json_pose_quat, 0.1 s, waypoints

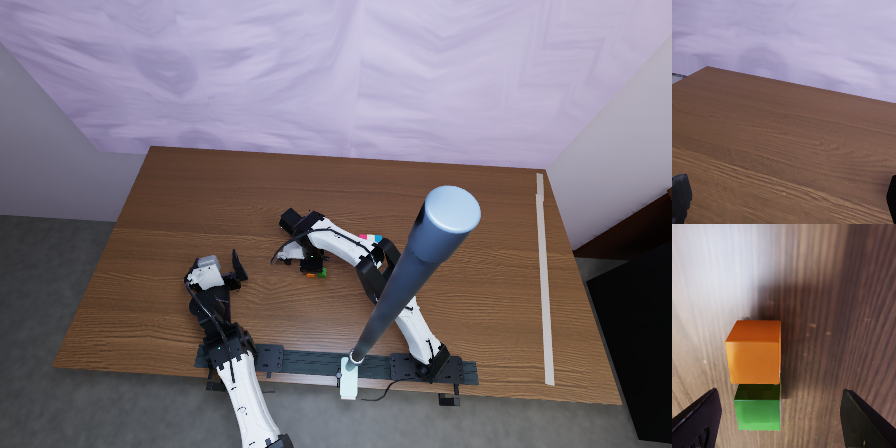R 285 89 53, 0 1 -100, 100 2 0, 55. L 223 336 206, 95 29 -11, 29 -95 7, 96. Camera -100 18 1009, 49 1 -87, 5 -100 2
{"right": {"position": [0.285, 0.089, 0.053], "rotation": [0.002, -0.699, -0.716, -0.003], "gripper": 0.055}, "left": {"position": [0.223, 0.336, 0.206], "rotation": [0.074, -0.734, -0.134, -0.662], "gripper": 0.096}}

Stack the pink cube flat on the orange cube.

{"right": {"position": [0.323, 0.032, 0.072], "rotation": [0.000, -0.700, -0.714, 0.007], "gripper": 0.072}}
